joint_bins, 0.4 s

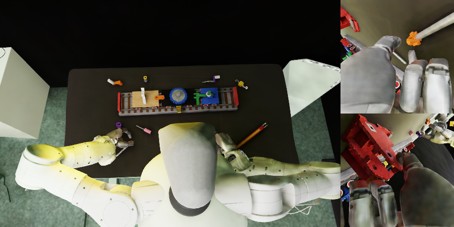R joints 28 -66 3 121 -108 -51 -31, 278 -110 78, 32 75 -58, -92 38 -1, 38, tips -34 -73 201, -31 -119 201, -15 -76 99, 4 -80 92, 22 -87 79. L joints 117 -62 -79 113 -45 -27 -8, 308 245 30, -12 -61 -78, 81 39 -43, 27, tips -34 86 194, -33 122 194, -12 79 97, 5 80 91, 24 86 80. Camera 3 52 1301, 32 -1 -95, -7 -100 -1

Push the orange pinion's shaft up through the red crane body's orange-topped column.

128 128 128 128 128 128 128 69 128 128 128 128 128 128 128 128 128 128 128 128 128 128 128 123 129 130 127 128 125 129 70 128 128 128 128 128 128 128 128 128 128 128 128 128 128 128
